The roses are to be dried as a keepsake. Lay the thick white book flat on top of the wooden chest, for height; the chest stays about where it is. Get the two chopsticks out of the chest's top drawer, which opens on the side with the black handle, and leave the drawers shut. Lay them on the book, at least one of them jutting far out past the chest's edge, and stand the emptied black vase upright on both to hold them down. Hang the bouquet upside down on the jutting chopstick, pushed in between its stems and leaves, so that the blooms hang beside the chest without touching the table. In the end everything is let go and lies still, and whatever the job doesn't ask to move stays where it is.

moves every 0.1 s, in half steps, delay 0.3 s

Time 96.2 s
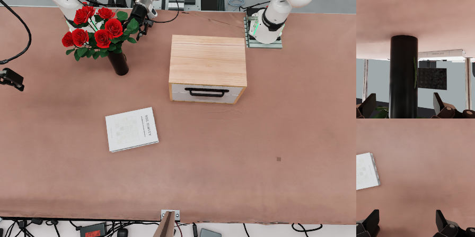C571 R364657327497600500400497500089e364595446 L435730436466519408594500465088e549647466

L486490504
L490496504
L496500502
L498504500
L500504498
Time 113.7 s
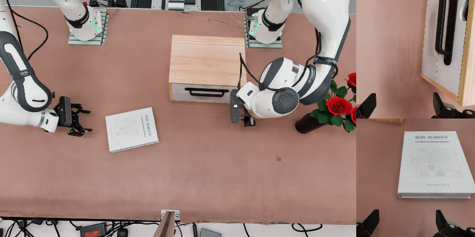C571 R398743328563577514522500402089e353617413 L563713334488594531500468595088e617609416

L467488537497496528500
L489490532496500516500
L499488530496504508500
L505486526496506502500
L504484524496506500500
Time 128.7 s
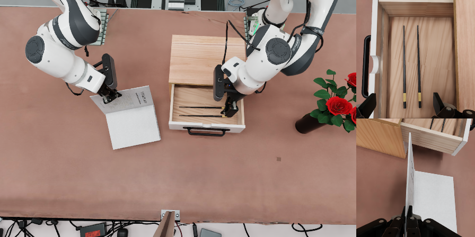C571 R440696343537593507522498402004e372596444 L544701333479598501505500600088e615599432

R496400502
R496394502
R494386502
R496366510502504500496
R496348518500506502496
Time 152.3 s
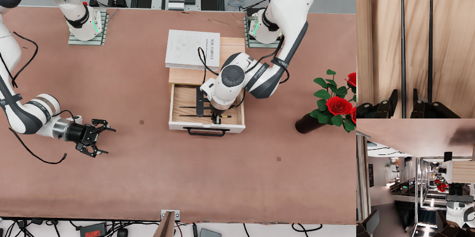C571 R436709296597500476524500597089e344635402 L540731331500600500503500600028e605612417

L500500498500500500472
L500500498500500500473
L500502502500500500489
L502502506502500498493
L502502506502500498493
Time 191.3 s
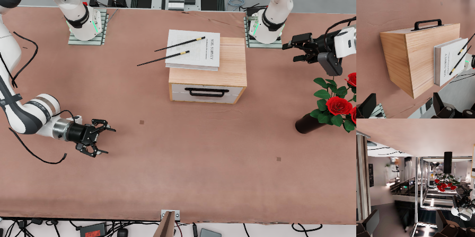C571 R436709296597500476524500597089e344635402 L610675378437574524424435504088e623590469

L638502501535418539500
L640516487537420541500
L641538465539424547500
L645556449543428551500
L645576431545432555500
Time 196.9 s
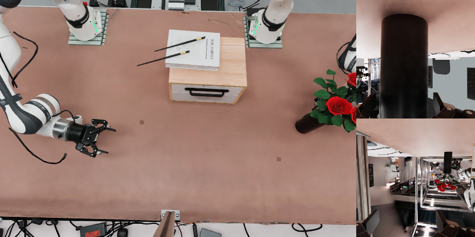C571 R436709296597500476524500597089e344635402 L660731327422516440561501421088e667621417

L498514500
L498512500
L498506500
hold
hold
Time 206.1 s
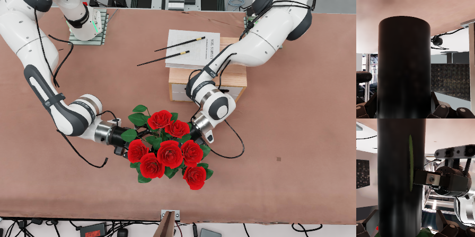C571 R482700288596500473527502596089e369642396 L483717282423518439562500421079e590648399

R555524463 L494498502
R545526471 L492498504
R532528475 L492498502
R518516480 L496498500
R510504480
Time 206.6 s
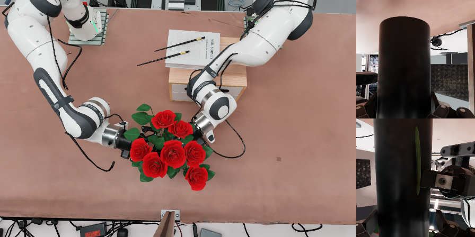C571 R489699284596499472528501596089e374646395 L484717282423519439562500422079e591648399

R506490480 L500500496
R504480482 L502500496
R506474486 L502502496
R506470490 L502502496
R504468492504500506500 L502502496
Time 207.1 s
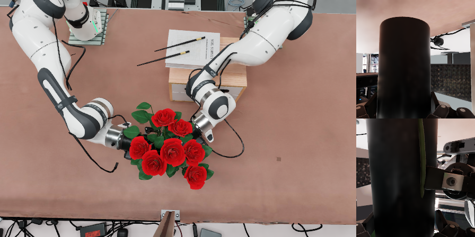C571 R492697283596498472528501596089e376648395 L483716282423518439562501421079e591648399

R504468492504500506500 L502500496
R502470494504500506500 L502502496
R502472496502500508500 L502504496
R502486498502500508500 L502506498
R502498498502500508500 L500504498
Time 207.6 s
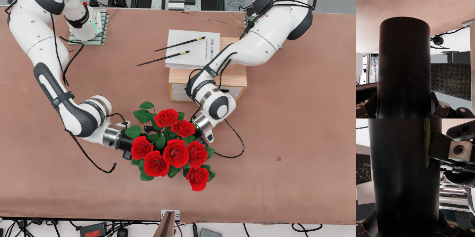C571 R492689282596497471529500596089e377645396 L483716282422518439562500421079e591648399

R502508500504500508500 L498504500
R500514500504498506500
R500516500504498506500
R500514498504498506500
R500514498
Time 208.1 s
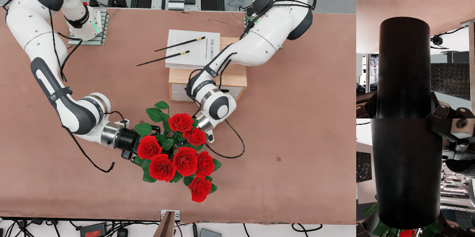C571 R492684282596497471529501596089e377642397 L483716282423518439562500421079e591648399

R500508496
R500504496
R498504494
R498502494
R498504496
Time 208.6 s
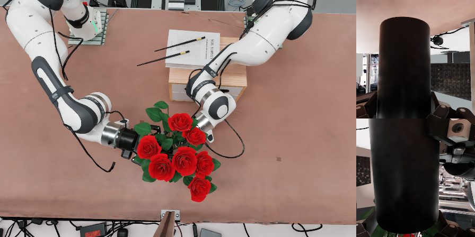C571 R492686282596501472528500596089e377642397 L483716282422518439562500421079e590648399

R502504496
R502504498
R504502498
hold
R502498496
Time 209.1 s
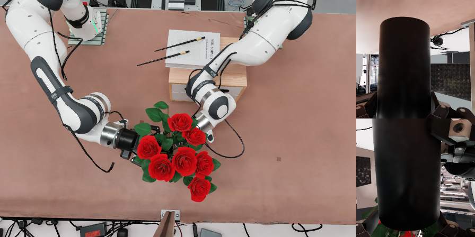C571 R492686282596501472528500596089e376642397 L483717282423518439562500421079e590648399

R500496496
hold
hold
hold
hold
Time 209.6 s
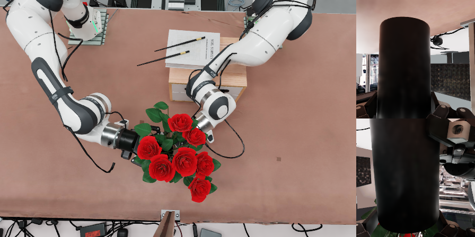C571 R492686281596501472528499596089e376643396 L483716282423518439562500421079e590648399

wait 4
R502500502498500500460
R502500502498500500460
R502500502498500500460
R500502500500500500460
R500504500500500500460 L498496502
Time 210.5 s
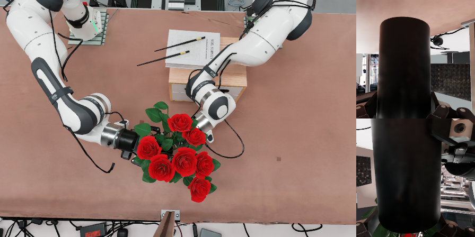C571 R492686281596500472528499596078e376643396 L483716282423518439562500421079e590648399

R500504500500500500460 L498496502
R500504500500500500460 L498496500
R500504500500500500460 L498496500
R500504500500500500460 L498494500
L498494500
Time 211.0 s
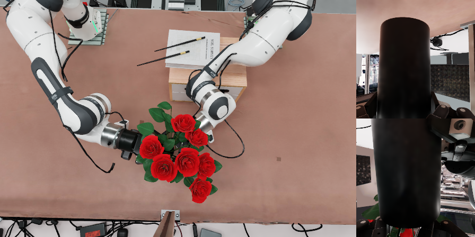C571 R492686281596500472528500596043e376643396 L483717282423519439562500422079e590648399

L498494500
L498494500
L498494500
L498494500
L498494500
R488498504498500494490 L498494500
R478494508496500490490 L498494500
R466488511494500484490 L498494500
R456484513494502480490 L498496500
R456468511496504482490
R460454509496504486490
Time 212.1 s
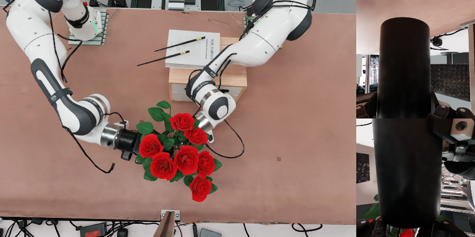C571 R491685282596497473527502596043e375644396 L483717282423518439562499421079e590649399

R472436505498504492490 L504502500
R482420504500504494490 L508508500
R488396506 L510516504
R490374508 L510520506
R490358508 L508520506
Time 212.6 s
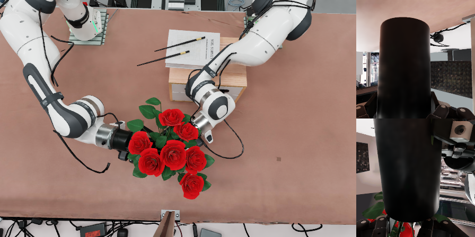C571 R487682282596488474527503596043e371643396 L482714281422516439561499421079e590648399

R488354508506504502490 L508518506
R486356508506504502490 L506514506
R486360508506504504490 L504510504
R484366508504504504490 L502506504
R486368506504504504490
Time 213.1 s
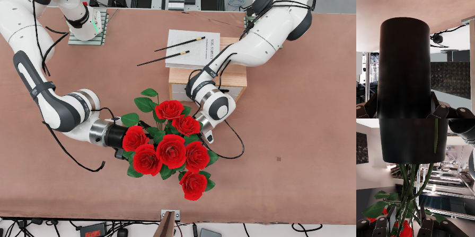C571 R487662282596486474526504596042e371636399 L482716281423517439562500421079e590648399

R486384506504504504490
R488398506504504504490 L500494498
R490430506504504504490 L500494498
R492456506504502504490 L500494498
R496474506504502504490 L500494498
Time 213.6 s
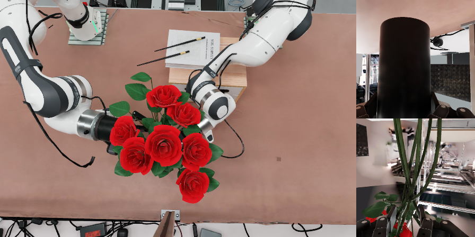C571 R487643283595485474527503596041e371629403 L483717282423518439562500421079e590648399

R496480506504502504490 L500494498
R496482506504502504490 L500494498
R496480506504502504490 L500494500
R496480506504502504490
R496482508
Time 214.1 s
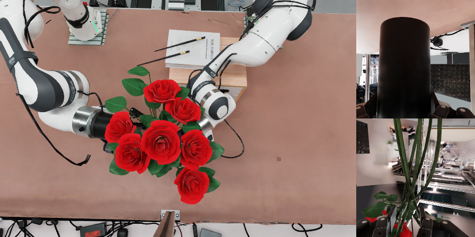C571 R486638283595485473528504596041e371627404 L483717282423518439562500421079e590648399

R498490508
R498500508
R498510506
R496512504
R496508500
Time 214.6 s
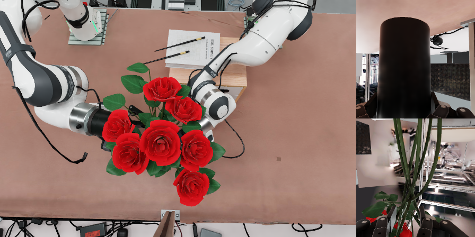C571 R486635283595487471529502596041e371625406 L483716282423518439562500421079e590648399

hold
R500496500
R502494502
R502494502
R502496500
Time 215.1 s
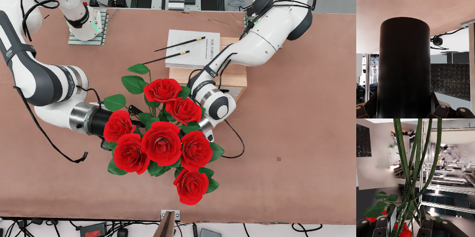C571 R485637283595488471529502596041e371624406 L483717282423518439562500421079e590648399

R500496500
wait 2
R498492500490498498490
R496488502482498498490
R486482508466498497490
R478476512456496495490
R461476529444496491490
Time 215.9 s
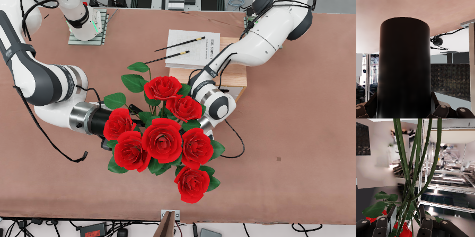C571 R486636284595487472528504596041e370624406 L483716282423518439562500421079e590648399

R447480539436496491490
R433490553432496489490 L500486516500502502490
R423496562432496489490 L503472534500504502490
R419504572432496491490 L507446566500512500490
R418510580432496493490 L514422592500520500490
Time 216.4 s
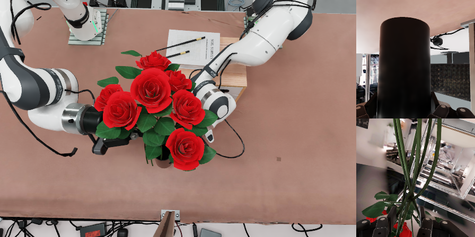C571 R480631289596477483525536590041e365624406 L483716282423518439562500421079e591647399

R420520586430494495490 L520398618500532500490
R420526590430494495490 L525382640500542500490
R422534590430492495490 L531380653500554500490
R422540588430492495490 L535384661502562498490
R424548586430492493490 L537394667502570498490
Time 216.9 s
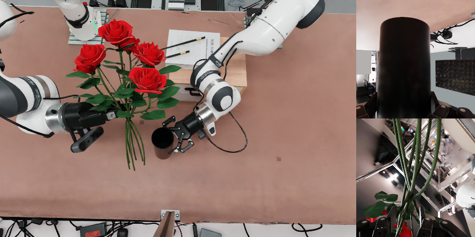C571 R464632303594467501524572566041e354623408 L483706293417517447554500416079e596634403

R426552583430494491490 L539404667504572498490
R430558579430492491490 L539414669504570498490
R432562577430492489490 L539422669504566498490
R435564575430492487490 L535428669502562498490
R437566571430490485490 L533430669502556496490
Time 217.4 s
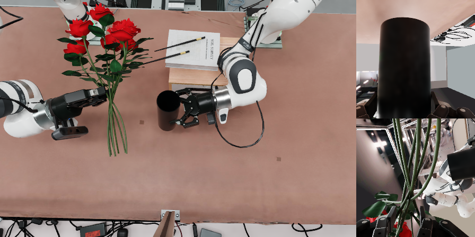C571 R448640321592469524524593528041e346622410 L488684321403516484516499401079e609613414

R443570569430490485490 L531434669502550496490
R447574565430490483490 L529434669502546496490
R451576563430490481490 L529438669502542496490
R455576561430490481490 L529442667500540496490
R461576559430488479490 L529450653500534494490
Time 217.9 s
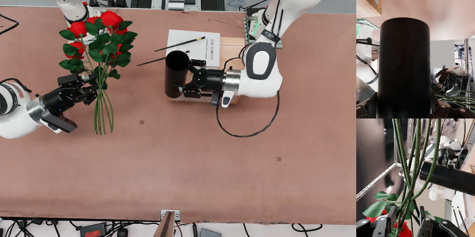C571 R435654337588481544528595485041e342623411 L495672352404516522478499403079e615603426

R465576559430488479490 L527456642500530494490
R471574559430490479490 L524462620500526494490
R475572559430490479490 L520468606500524494490
R483570558430490481490 L518476586500520494490
R491568556428492483490 L513482574500520494490
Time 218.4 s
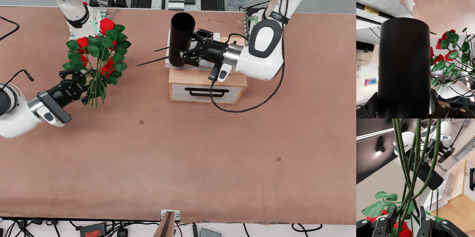C571 R426671351581497558542572445041e339622412 L500663385412515546454499411079e616595442

R503566554426494483490 L511492556500520496490
R511564554424494483490 L509500544500520496490
R523558552424494483490 L504498522500514498490
R531556551424494483490 L500494506498510498490
R541544547430496485490 L496488498498506500490
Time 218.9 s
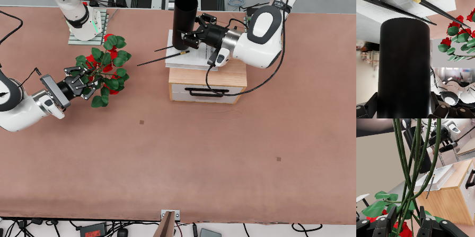C571 R422684360577511562554540426041e339618416 L502662400418516555445500417079e616593450

R549536543436496489490 L496486494498506500490
R549522531450498491490 L496486494498506500490
R550508521460502493490 L496486494498506500490
R538498507474506495490 L494486492
R526490495484508494490 L494486490
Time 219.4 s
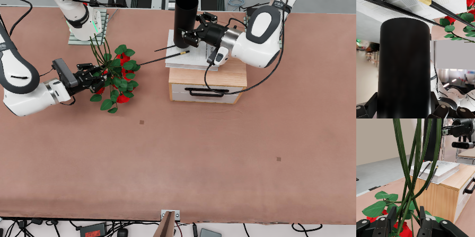C571 R429694371575530558562498421041e344609425 L503663403420517557442501419079e616593450

R516486488490510494490 L496492490
R512484482494510492490 L498498492
R514484482494510492490 L498502496
R516484482494510492490 L496504496
R514486488496508494490 L496504498
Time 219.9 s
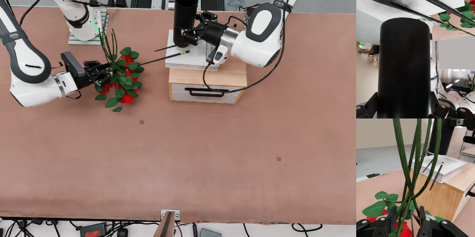C571 R432696374574535557563491423041e348605429 L503661402421518558440499420079e616593450

R510490494 L496502498
R504494498
hold
hold
hold
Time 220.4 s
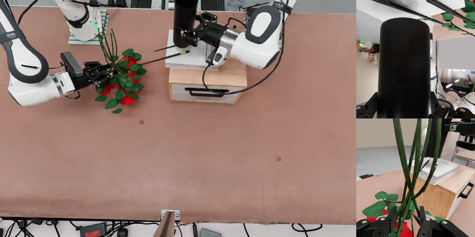C571 R434694371578534553560487421041e348604430 L503662402421517559440500420079e616593449

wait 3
L502510502498500498490
L502518502498500496490
L502524500496500494490
L500530500496498492490
L498526498498498494490
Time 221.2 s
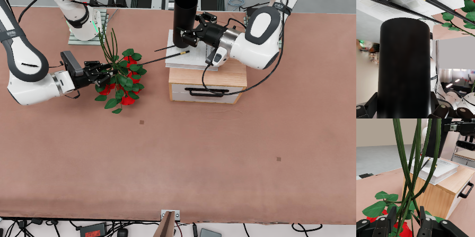C571 R434694372578534552559487421041e349604430 L503662402421518559440500420079e616593448

L496520496
L496522498
L494524496
L494528496
L494530498
